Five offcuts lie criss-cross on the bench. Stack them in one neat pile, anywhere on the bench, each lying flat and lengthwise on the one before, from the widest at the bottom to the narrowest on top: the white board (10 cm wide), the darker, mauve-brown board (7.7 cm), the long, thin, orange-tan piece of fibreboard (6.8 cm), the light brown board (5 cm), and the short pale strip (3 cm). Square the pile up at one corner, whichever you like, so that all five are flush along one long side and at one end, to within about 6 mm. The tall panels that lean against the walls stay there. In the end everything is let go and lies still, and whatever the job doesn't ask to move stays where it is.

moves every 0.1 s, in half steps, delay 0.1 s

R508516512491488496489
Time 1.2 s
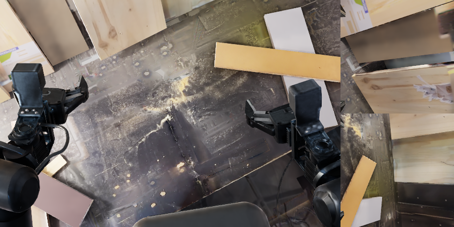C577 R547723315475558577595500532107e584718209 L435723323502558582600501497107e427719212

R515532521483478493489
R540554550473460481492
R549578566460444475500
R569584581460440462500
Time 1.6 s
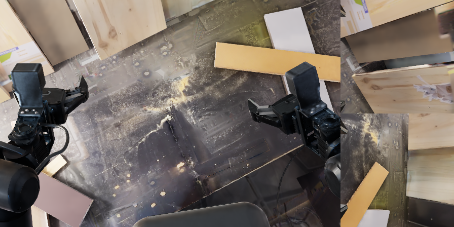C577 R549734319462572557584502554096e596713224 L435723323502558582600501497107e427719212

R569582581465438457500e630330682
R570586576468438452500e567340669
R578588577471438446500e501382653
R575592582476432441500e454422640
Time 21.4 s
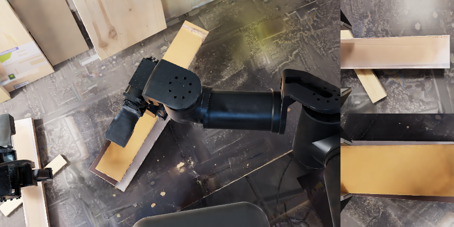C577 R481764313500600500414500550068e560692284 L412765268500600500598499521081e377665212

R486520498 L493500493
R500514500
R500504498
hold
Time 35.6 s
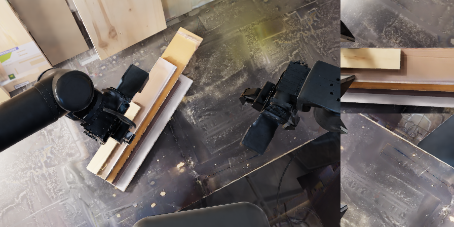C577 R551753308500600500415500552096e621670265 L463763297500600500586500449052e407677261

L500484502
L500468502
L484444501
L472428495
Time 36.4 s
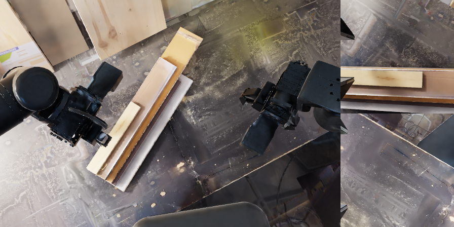C577 R551753308500600500415500552096e621670265 L447751294500600500586500449056e395670253

L377496462
L393496464
L429496475
L458496482e479474470
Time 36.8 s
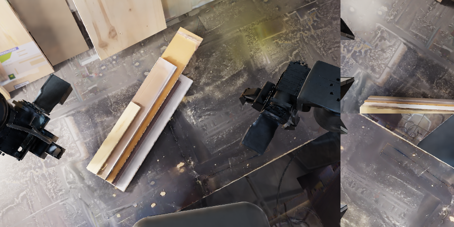C577 R551753308500600500415500552096e621670265 L423750287500600500586500449056e384666239

L485498491e490480488
L494496499
L504496501
L504498501
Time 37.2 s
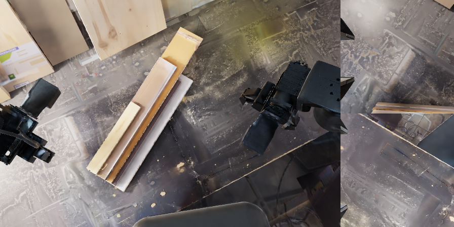C577 R551753308500600500415500552096e621670265 L419750285500600499586500449056e382664235

L504498501
L504498499
hold
hold
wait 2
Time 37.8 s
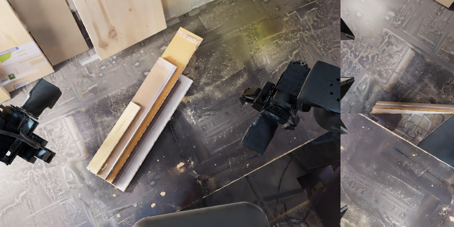C577 R551753308500600500415500552096e621670265 L420750285500600500586500449056e382663235

hold
hold
hold
hold
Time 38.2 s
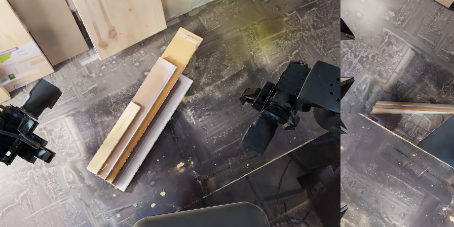C577 R551753308500600500415500552096e621670265 L420750285500600500586500449056e382663235

hold
hold
hold
hold
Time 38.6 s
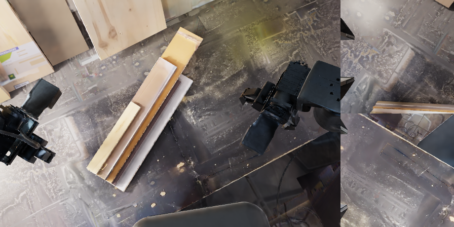C577 R551753308500600500415500552096e621670265 L420750285500600500586500449056e382663235

hold
hold
hold
hold
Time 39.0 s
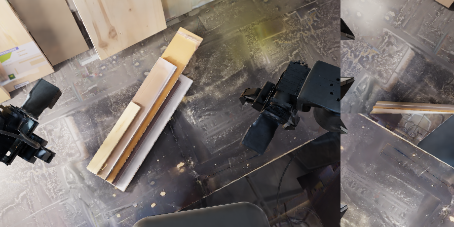C577 R551753308500600500415500552096e621670265 L420750285500600500586500449056e382663235

done
